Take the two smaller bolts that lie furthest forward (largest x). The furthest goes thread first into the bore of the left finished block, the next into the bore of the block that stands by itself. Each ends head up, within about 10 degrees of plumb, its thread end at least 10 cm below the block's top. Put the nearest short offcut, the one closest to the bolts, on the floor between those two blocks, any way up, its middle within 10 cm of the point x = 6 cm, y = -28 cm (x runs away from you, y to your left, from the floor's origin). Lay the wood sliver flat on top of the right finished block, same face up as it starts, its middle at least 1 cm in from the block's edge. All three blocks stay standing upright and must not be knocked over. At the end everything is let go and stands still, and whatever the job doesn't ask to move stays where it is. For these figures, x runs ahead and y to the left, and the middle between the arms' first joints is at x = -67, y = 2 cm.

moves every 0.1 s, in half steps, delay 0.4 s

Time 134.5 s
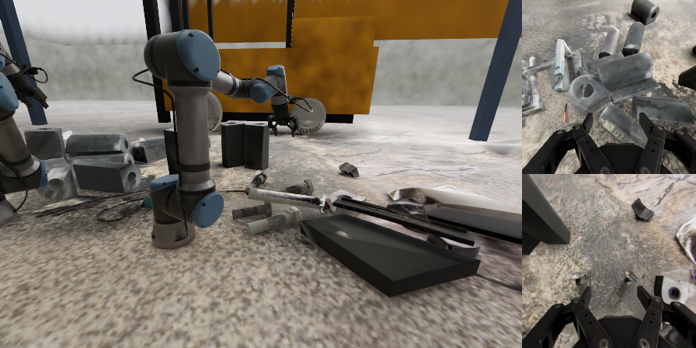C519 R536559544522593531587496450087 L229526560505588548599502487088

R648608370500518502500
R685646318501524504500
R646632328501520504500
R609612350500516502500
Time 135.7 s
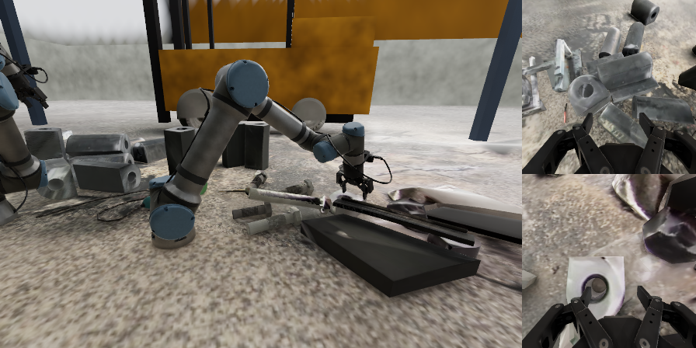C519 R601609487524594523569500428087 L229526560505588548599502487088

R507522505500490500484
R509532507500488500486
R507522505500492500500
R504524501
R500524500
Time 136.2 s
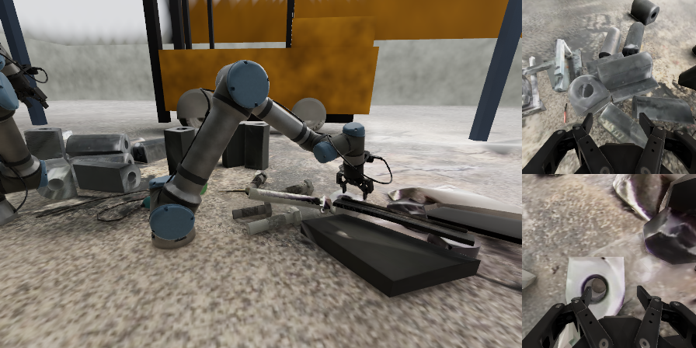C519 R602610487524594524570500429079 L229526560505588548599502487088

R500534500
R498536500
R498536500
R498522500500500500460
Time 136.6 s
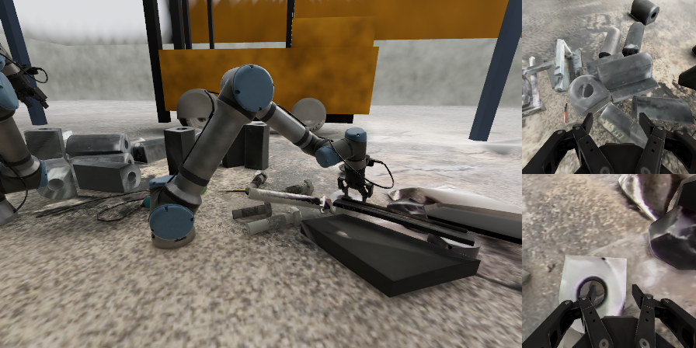C519 R603614488523594525574500432071 L229526560505588548599502487088

R498510500500500500460
R498502500500500500460
R498504498500500500460
R498502498500500500460
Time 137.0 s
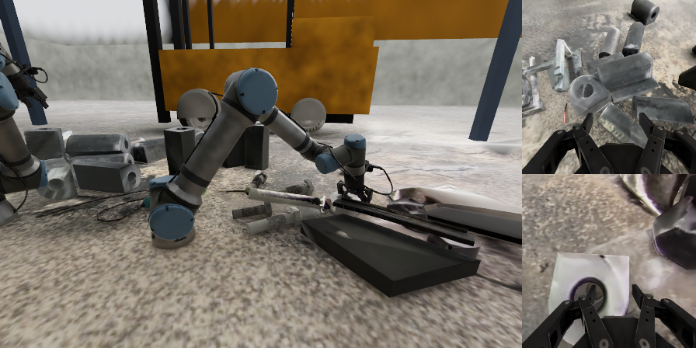C519 R603620488523594525574500432071 L229526560505588548599502487088

R498502498500500500460
R498502498500500500460
hold
R498504498
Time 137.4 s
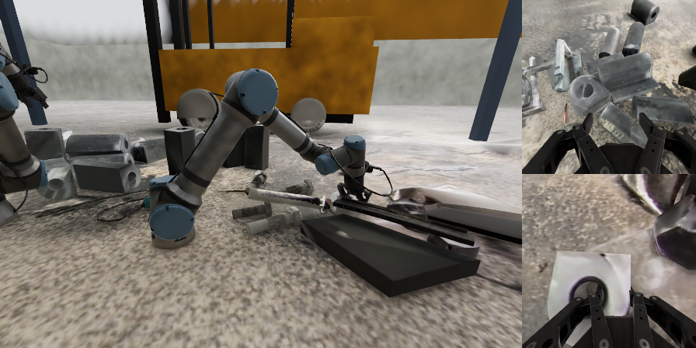C519 R603620488523594525574500432048 L229526560505588548599502487088

R498504498
hold
R500494500
R500486500
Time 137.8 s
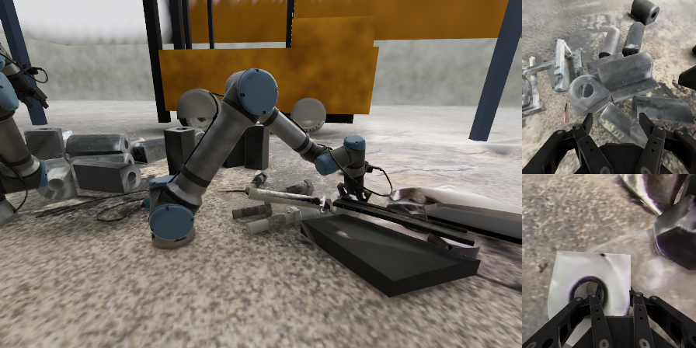C519 R603620488524594525574500432048 L229526560505588548599502487088

R502476502
R507464503
R509460503
R507460503
R507460503
R507460503
R507460503
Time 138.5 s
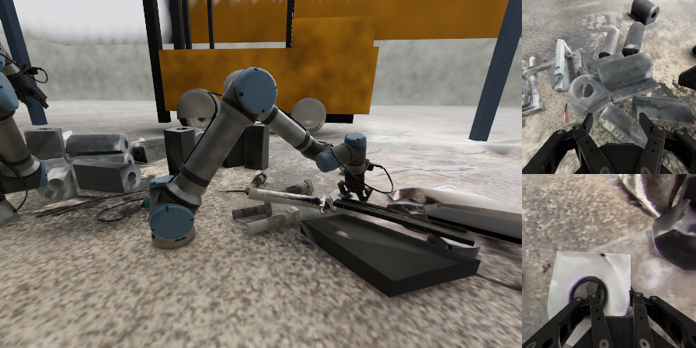C519 R603617488523594525574500432048 L229526560505588548599502487088

R505464503
R505474503
R502486502
R502492502
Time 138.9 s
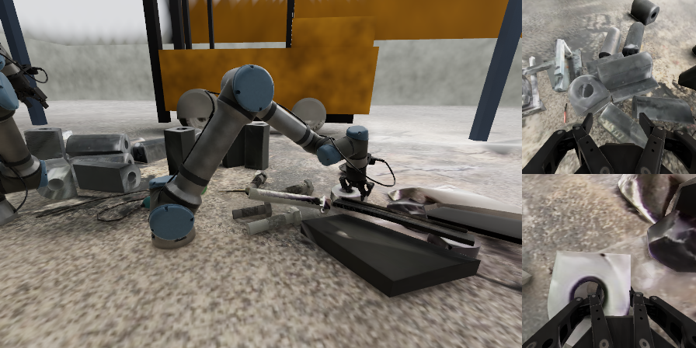C519 R604611489523594525574500432048 L229526560505588548599502487088

R500494502
R500494502
R500494502
R500494500
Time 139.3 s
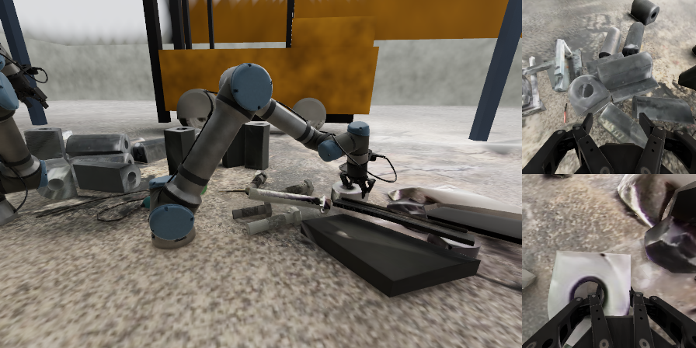C519 R605608489523594525574500432048 L229526560505588548599502487088

R500494500
R500496500
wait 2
R491488532500496500490
R460462611500486500490
R412428708500474500490
R367400771500464500490
R403430685500476500490
R391434671500476500490
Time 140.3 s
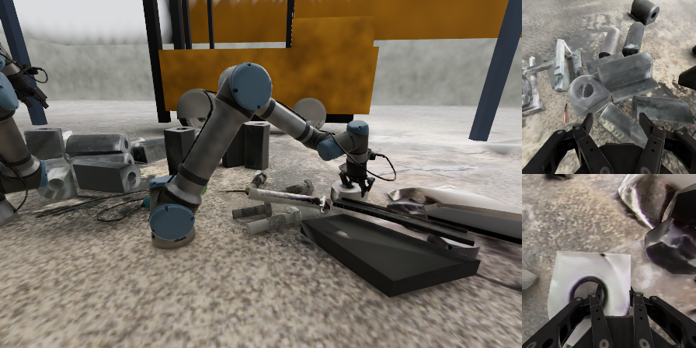C519 R604606493523594525575500434048 L229526560505588548599502487088

R384438651500478500490
R375436659500476500490
R444468567500490500490
R488492516
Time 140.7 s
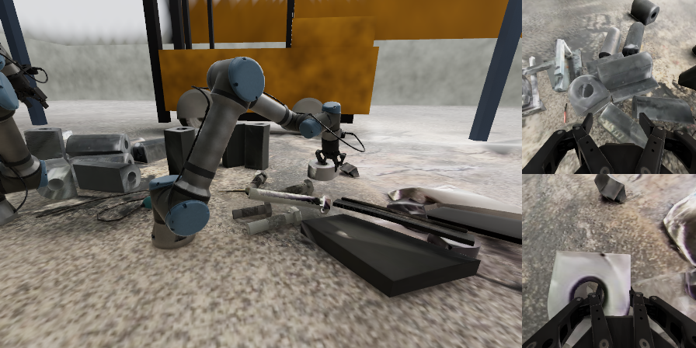C519 R585593531518594529585500448048 L229526560505588548599502487088

hold
hold
hold
hold
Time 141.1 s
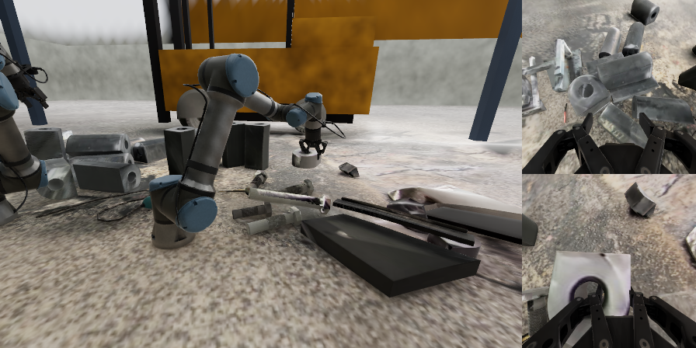C519 R568585552514594531590500457048 L229526560505588548599502487088

R488504516500498500490
R452516558500490500490
R397536617500482500490
R337556665498474500490
R284568691498468500490
R349546624498478500490
R320552623500476500490
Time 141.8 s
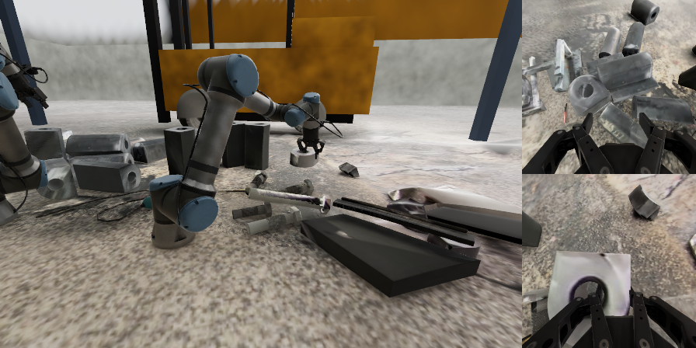C519 R564585558514594531592500460048 L229526560505588548599502487088

R277558629500472500490
R295552614500474500490
R297550590500474500490
R271554578500472498490
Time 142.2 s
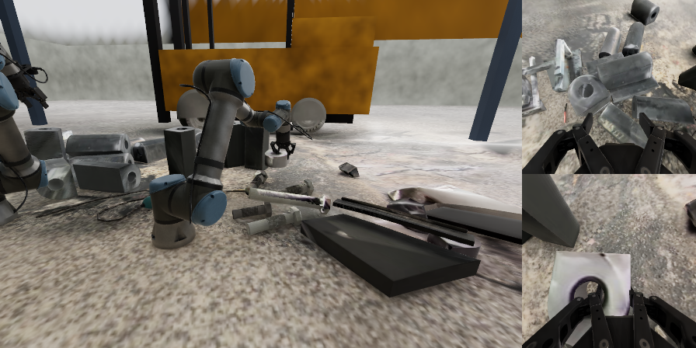C519 R532595586508594533597500476048 L229526560505588548599502487088

R292548568500474500490
R316542542500478500490
R327540531500480500490
R288546530500476500490
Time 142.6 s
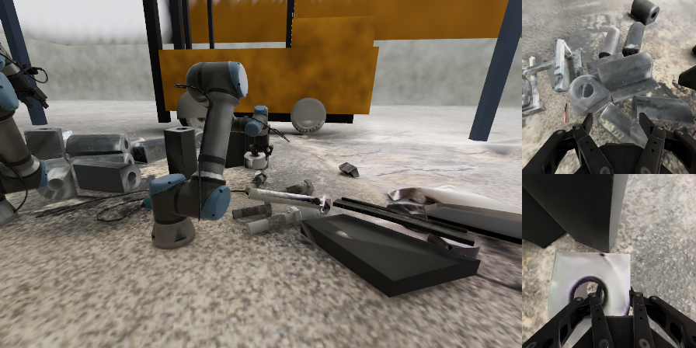C519 R495604606503594534600500492048 L229526560505588548599502487088

R372530511500486498490
R446516502500494500490
R488506498
R500504498
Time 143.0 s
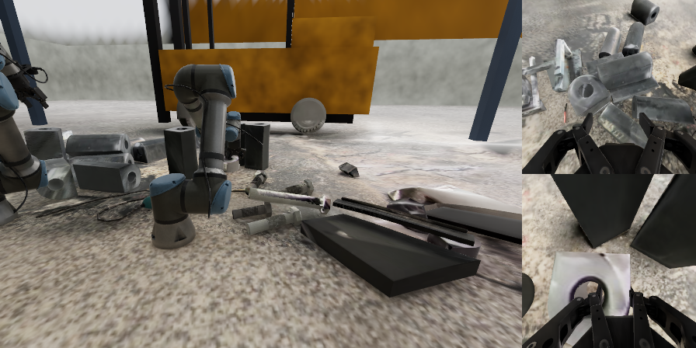C519 R456612616497594534600500508047 L229526560505588548599502487088

hold
hold
hold
R500514500
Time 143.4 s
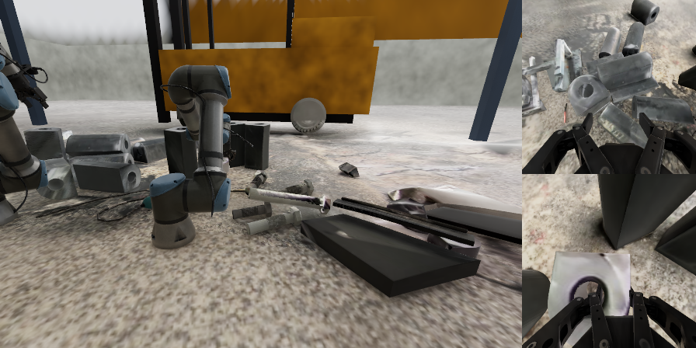C519 R445614617495594534599500513047 L229526560505588548599502487088

R500526500
R500534498
R500526498
R500518498
R500512500
R500510498
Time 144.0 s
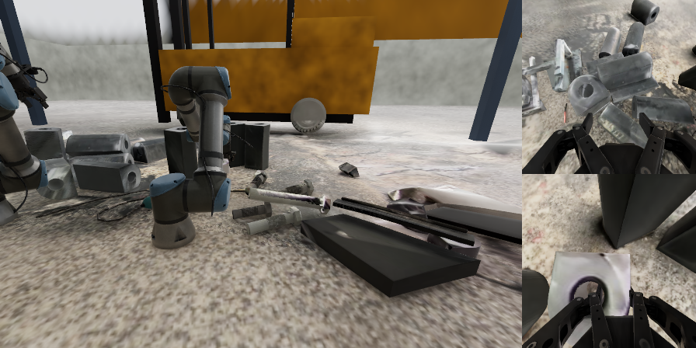C519 R445617617495594534599500513047 L229526560505588548599502487088

R500506500500500500524
R500504498500500500524
R500502500500500500524
R500502498498500498518
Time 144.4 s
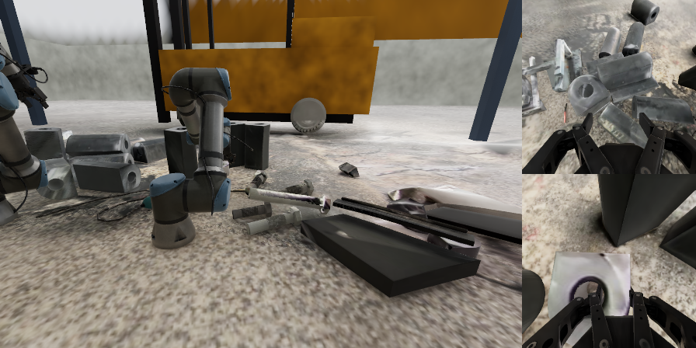C519 R445620617495594534599500513047 L229526560505588548599502487088

R500502498498500498506
hold
hold
hold
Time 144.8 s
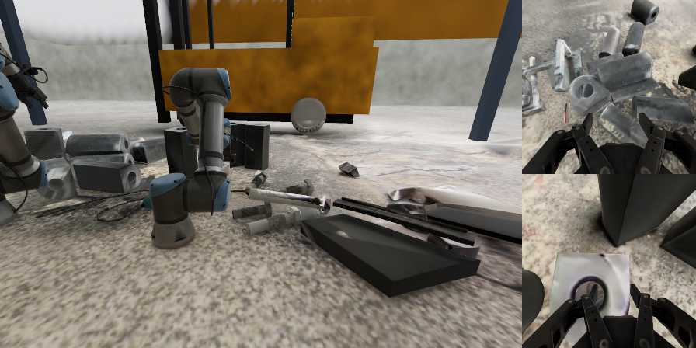C519 R445620617495594534599500513068 L229526560505588548599502487088

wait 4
R500490500
R500478500
R500466500
R500464500
R500464500
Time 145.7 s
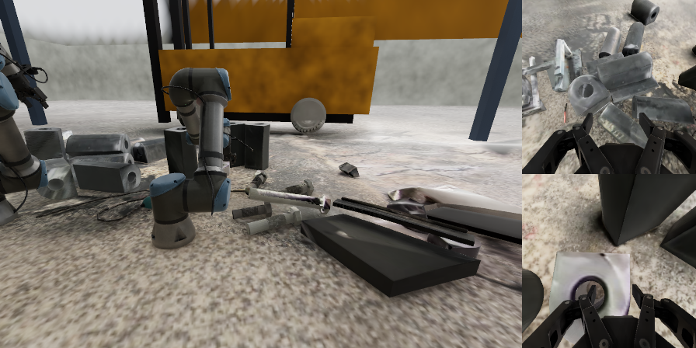C519 R445620616496594534599500513071 L229526560505588548599502487088

R500466500
R500472500
R500472502500500500516
R500470502500500500516
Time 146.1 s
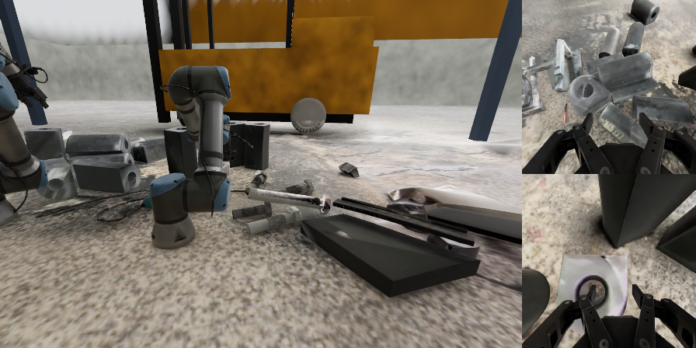C519 R445615616496594533599500513071 L229526560505588548599502487088

R500466502502500500515
R500466500
R500476500
R500476500
